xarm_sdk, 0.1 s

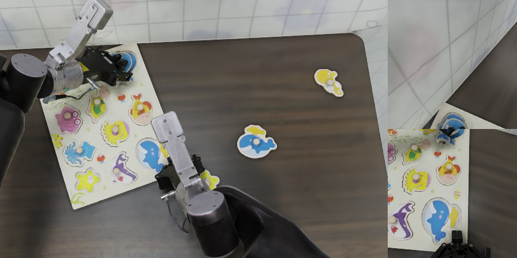R 428 41 18, 61 22 -76, 33 -94 0, 0. L 638 134 36, 47 -54 -70, -76 -65 0, 11. Camera 163 23 978, 32 -3 -95, -8 -100 0
right.set_servo_cartesian([427.6, 41.1, 17.5, -180.0, -40.4, 19.5])
right.set_gripper_position(0)
left.set_servo_cartesian([638.1, 134.1, 35.5, 180.0, -45.5, -49.1])
left.set_gripper_position(139)

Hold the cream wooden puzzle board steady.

right.set_servo_cartesian([425.2, 40.1, 12.6, -180.2, -39.7, 19.7])
left.set_servo_cartesian([639.0, 132.9, 34.7, 180.0, -45.4, -49.1])
left.set_gripper_position(0)
